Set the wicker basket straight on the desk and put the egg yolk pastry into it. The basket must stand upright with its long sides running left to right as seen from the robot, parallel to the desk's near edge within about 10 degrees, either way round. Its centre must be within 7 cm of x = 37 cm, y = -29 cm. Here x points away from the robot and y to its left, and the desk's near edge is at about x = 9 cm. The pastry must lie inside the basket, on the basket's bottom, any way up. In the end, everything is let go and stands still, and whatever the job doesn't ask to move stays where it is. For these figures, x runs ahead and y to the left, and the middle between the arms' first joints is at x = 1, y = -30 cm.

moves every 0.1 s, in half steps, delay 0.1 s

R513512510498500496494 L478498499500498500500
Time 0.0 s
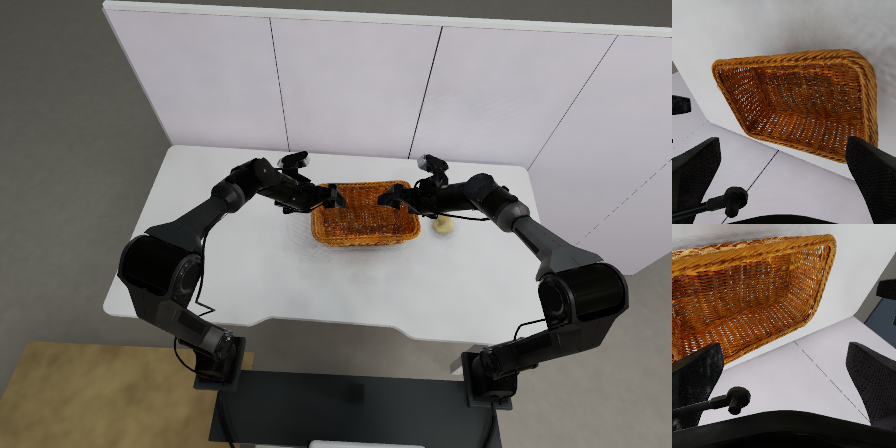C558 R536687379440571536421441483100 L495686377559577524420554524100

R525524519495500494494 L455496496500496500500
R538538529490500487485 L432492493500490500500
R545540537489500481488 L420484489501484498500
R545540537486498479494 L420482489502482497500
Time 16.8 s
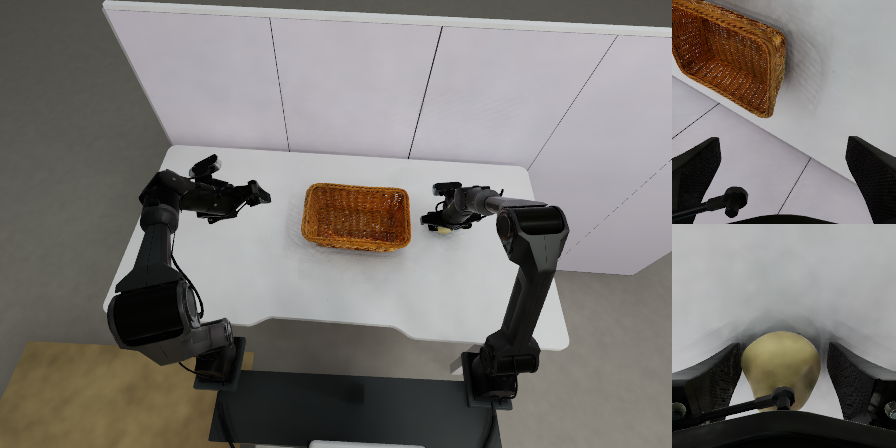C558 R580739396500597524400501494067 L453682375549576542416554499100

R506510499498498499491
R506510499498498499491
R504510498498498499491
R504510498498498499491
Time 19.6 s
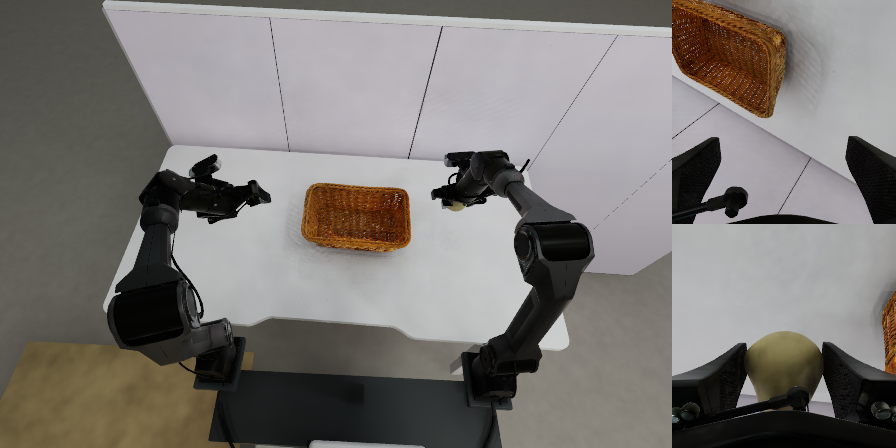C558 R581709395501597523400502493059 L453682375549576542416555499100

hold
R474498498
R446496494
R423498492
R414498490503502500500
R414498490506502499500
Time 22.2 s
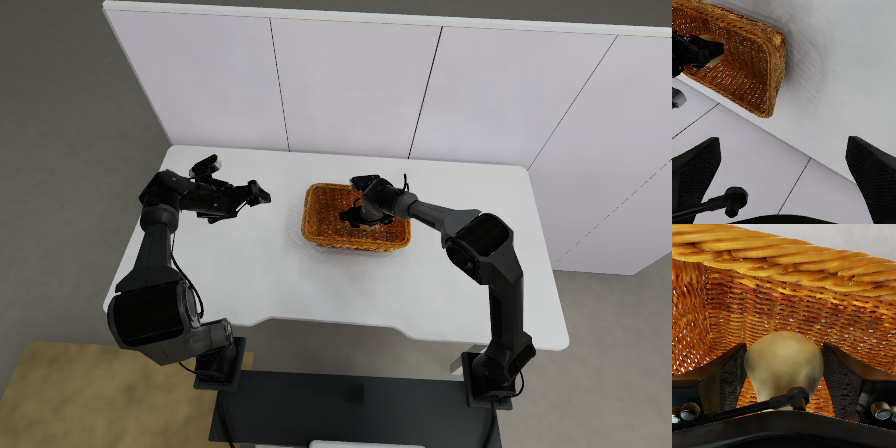C558 R523723390501595530400503491059 L453682375549576542416555499100

R501554506
R502546504
R503540502
R503536502
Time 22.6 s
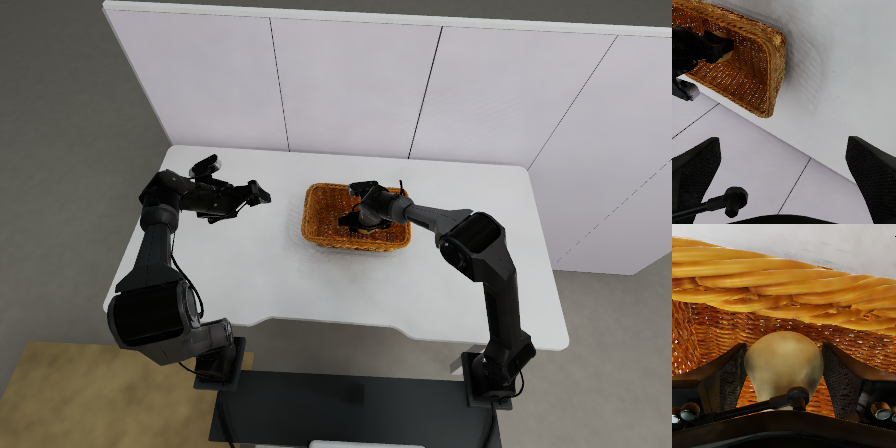C558 R523730390500595530401503490059 L453682375549576542416555499100

R505534504
R505534504
R505534504
R504530501
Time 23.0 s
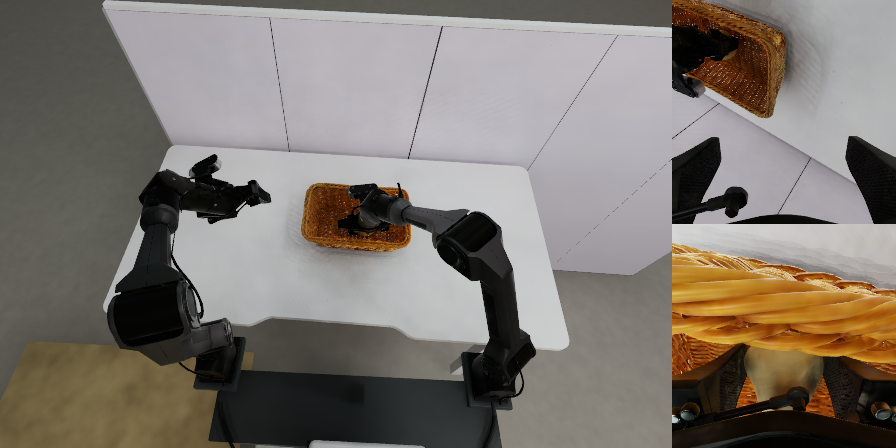C558 R523733390500595530401503490059 L453682375549576542416555499100

R504524501
R506520499
R504518501
R504516501
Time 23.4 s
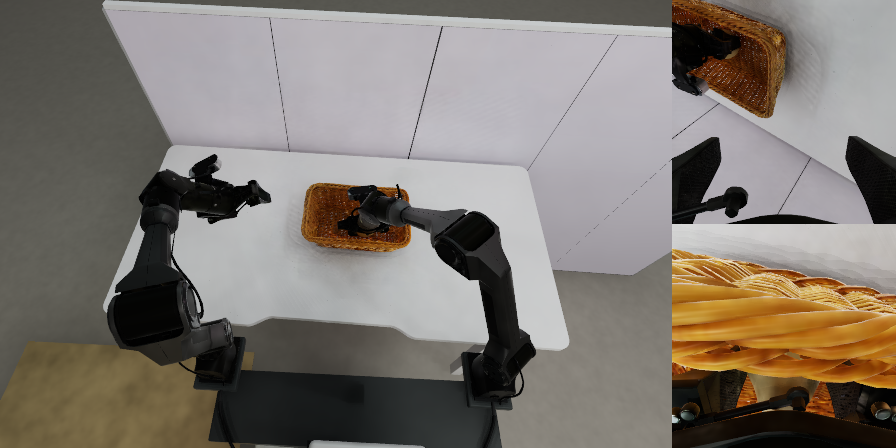C558 R523734391500595530401503490059 L453682375549576542416555499100

R506516499
R506516499
R504516501
R504516501
R504516501
R506516499
R504516501
R504516501
R504514501
R506516499501500498517
R504514501501500498517
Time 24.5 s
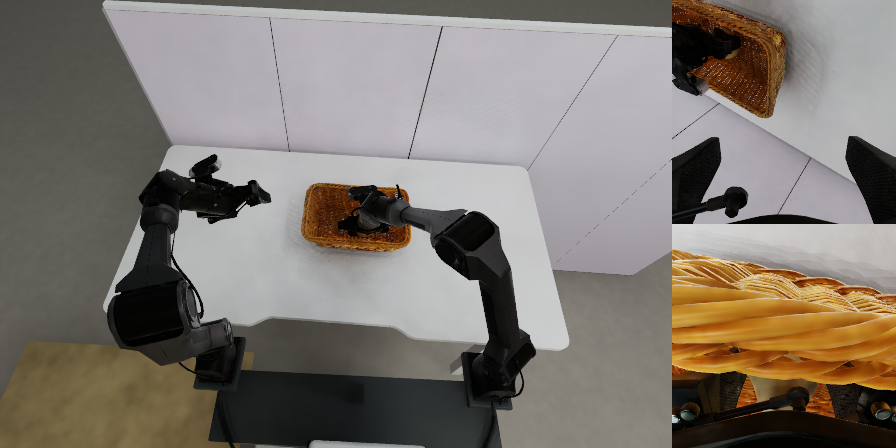C558 R523734391500595531401503490062 L453682375549576542416555499100

R506514499501500498511
R505516496
R505516496
R506516495
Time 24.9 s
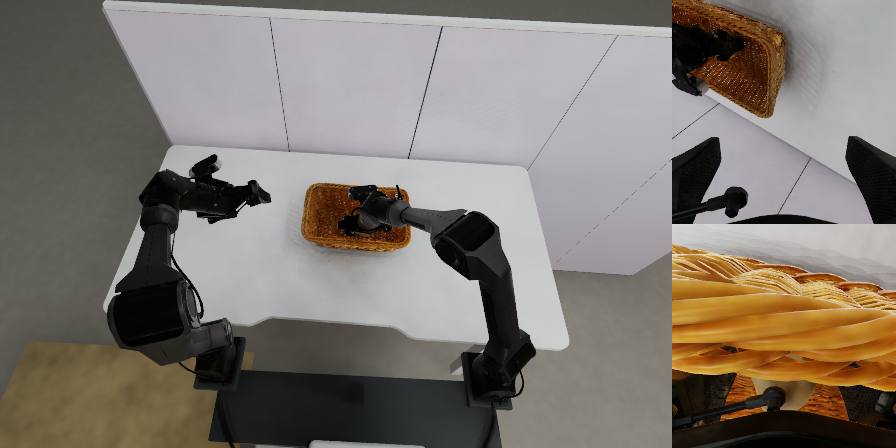C558 R523734391500595532401503490075 L453682375549576542416555499100

R508492493
R507468490
R510426487
R507388485
R519370482
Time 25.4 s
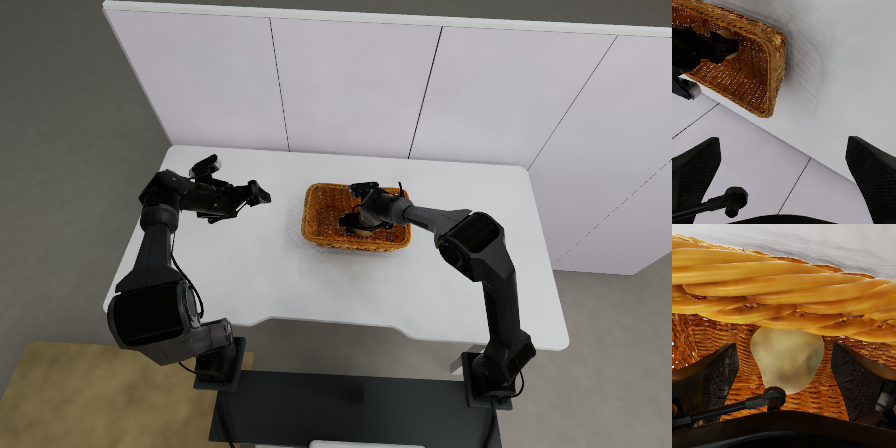C558 R523728391500595532400504491075 L453682375549576542416555499100

R531368476
R553402473
R569432472
R581456474
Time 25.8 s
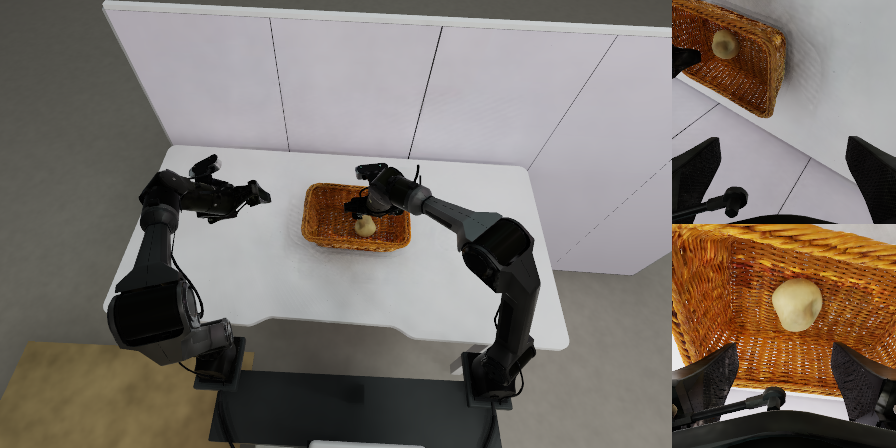C558 R528708388500594533400503491075 L453682375549576542416555499100

R587478471494500498500
R590490471
R590496471
R560500481
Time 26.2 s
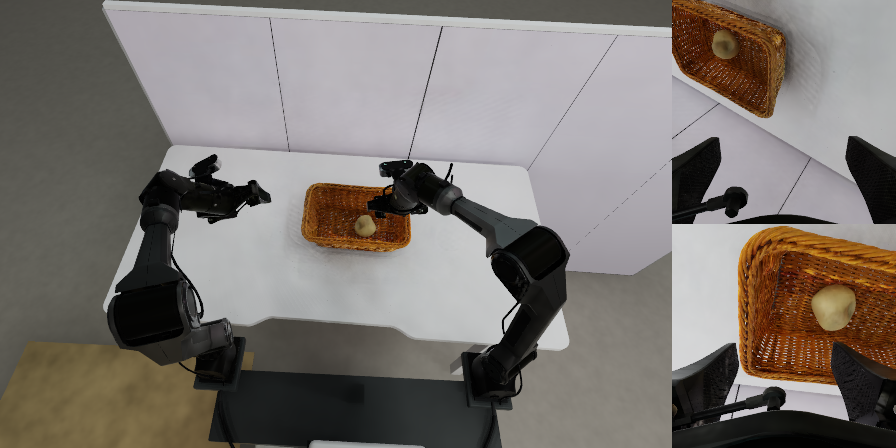C558 R542703384501595531400504491075 L453682375549576542416555499100

R558498484
R565496484
R579496480
R558496487
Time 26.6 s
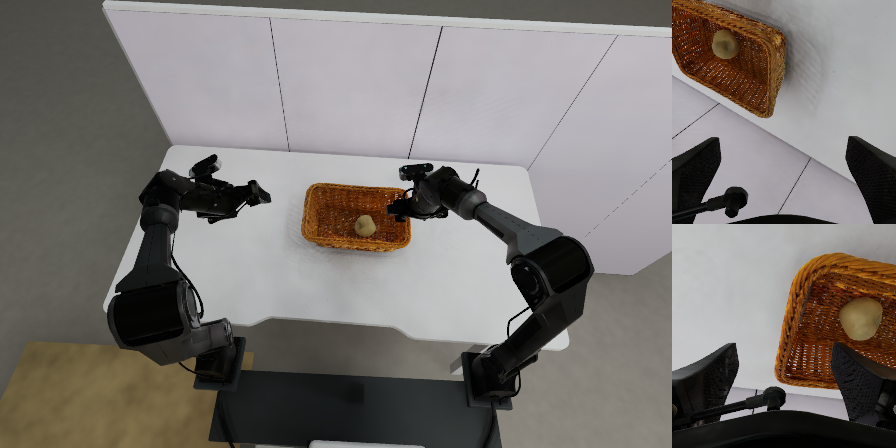C558 R553702381501595530400504491075 L453682375549576542416555499100

R554498486
R553498487
R557498485
R550498488
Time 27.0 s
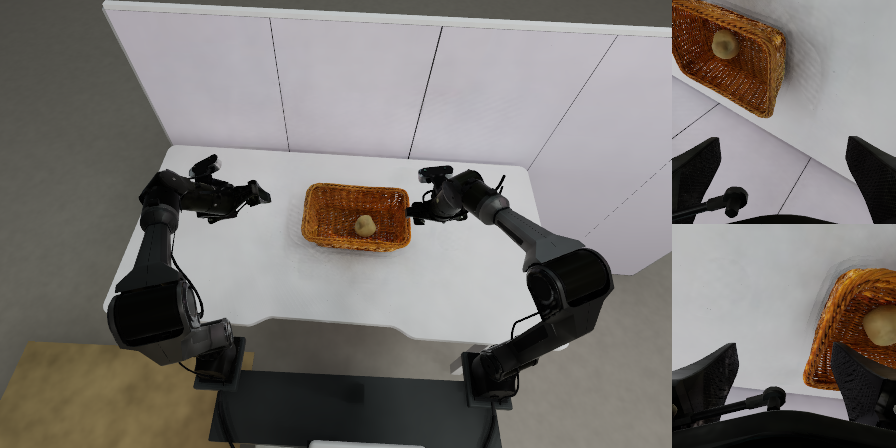C558 R563701379501595530400504491075 L453682375549576542416555499100

R539498489
R530500493
R525500494
R520500493
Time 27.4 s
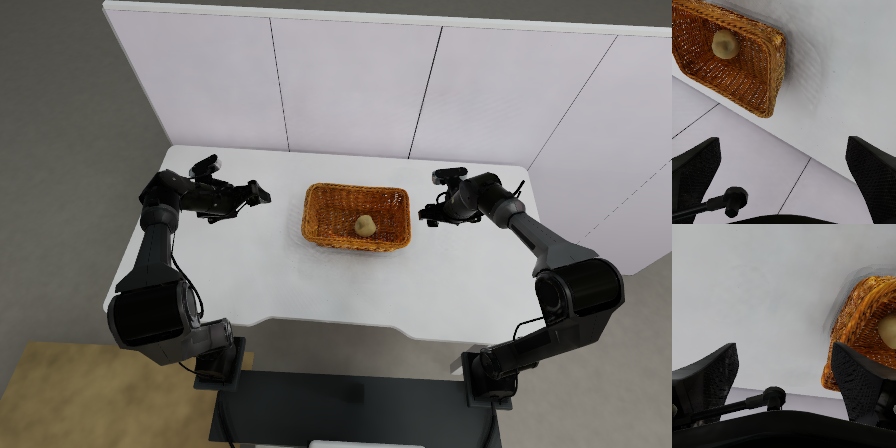C558 R570701377500595530401503491075 L453682375549576542416555499100

R518500493
R516500495
R516500495
R515500497
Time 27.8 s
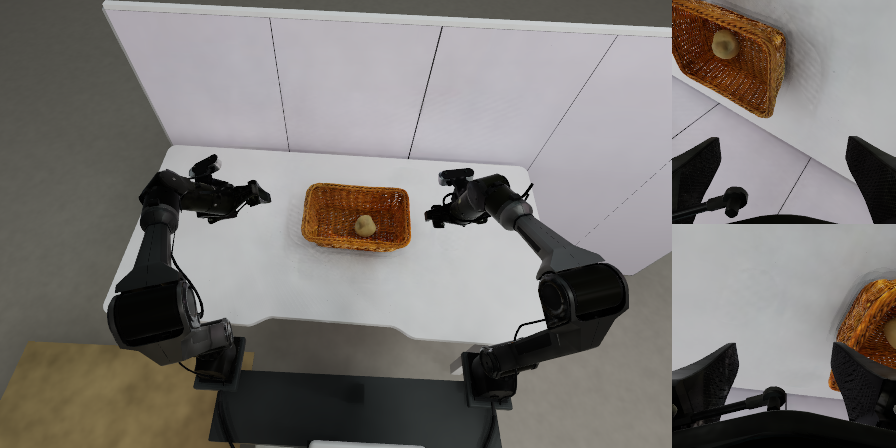C558 R572700376500595530401503490075 L453682375549576542416555499100

R510502497
R506502499
hold
hold
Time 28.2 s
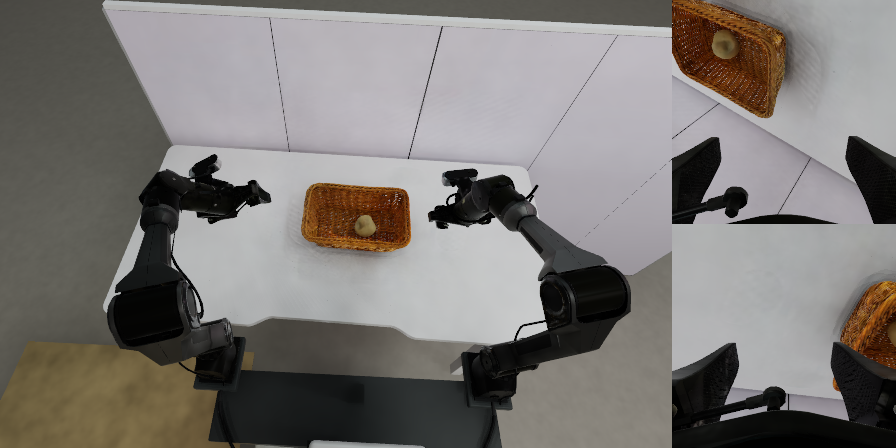C558 R574700376500596530401503490075 L453682375549576542416555499100

hold
hold
hold
hold
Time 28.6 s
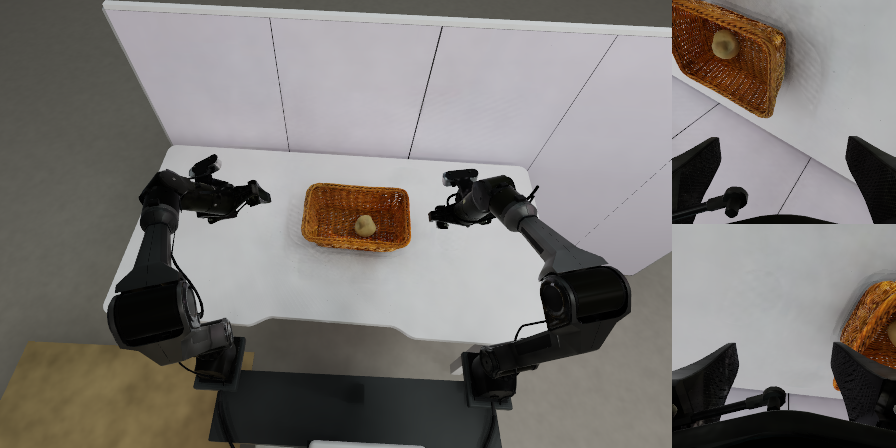C558 R575700376500595530401503490075 L453682375549576542416555499100

hold
hold
hold
hold
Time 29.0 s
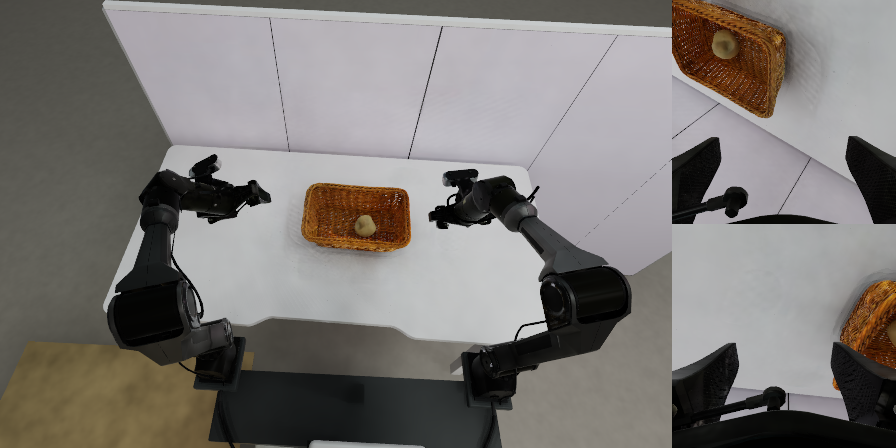C558 R575700376499595530401502490075 L453682375549576542416555499100

hold
hold
hold
hold
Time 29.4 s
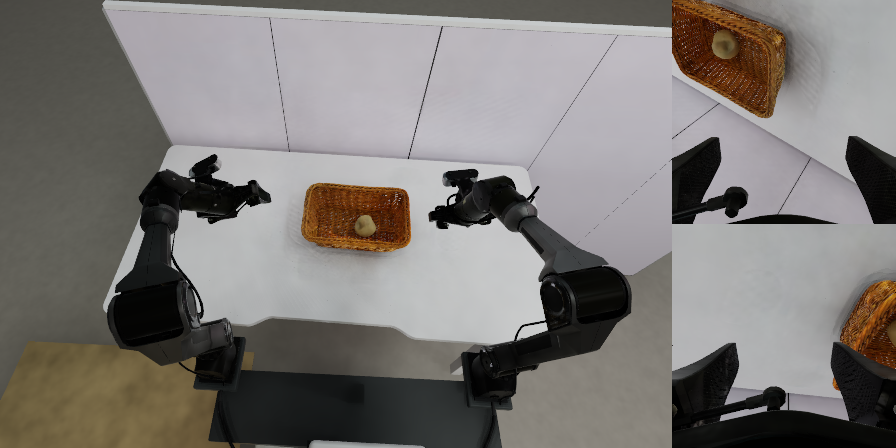C558 R575700376499595530401502490075 L453682375549576542416555499100

hold
hold
hold
hold
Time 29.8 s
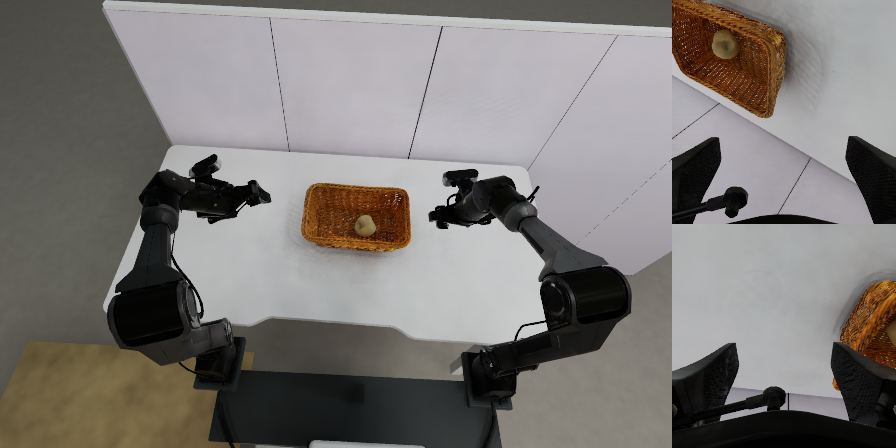C558 R575700376499595530401502490075 L453682375549576542416555499100

done
